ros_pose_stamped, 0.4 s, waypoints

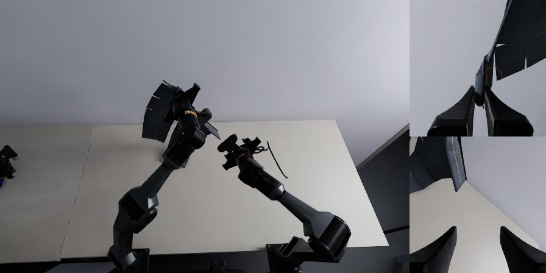R 360 -126 297, 78 2 -62, 41 -76 50, 60. L 468 91 494, 96 18 -21, -27 69 -67, 11. Camera -109 21 1079, 56 -2 -83, -3 -100 0
right_pose: {position: {x: 0.3603, y: -0.1258, z: 0.2973}, orientation: {x: 0.844, y: 0.314, z: 0.412, w: 0.142}}
right_gripper: {position: 0.0597}
left_pose: {position: {x: 0.4679, y: 0.0905, z: 0.4940}, orientation: {x: -0.352, y: 0.692, z: -0.177, w: 0.605}}
left_gripper: {position: 0.0115}

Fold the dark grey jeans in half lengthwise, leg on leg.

right_pose: {position: {x: 0.3719, y: -0.0540, z: 0.3174}, orientation: {x: 0.770, y: 0.351, z: 0.509, w: 0.161}}
right_gripper: {position: 0.0604}
left_pose: {position: {x: 0.4679, y: 0.0905, z: 0.4940}, orientation: {x: -0.352, y: 0.693, z: -0.176, w: 0.604}}
left_gripper: {position: 0.0000}
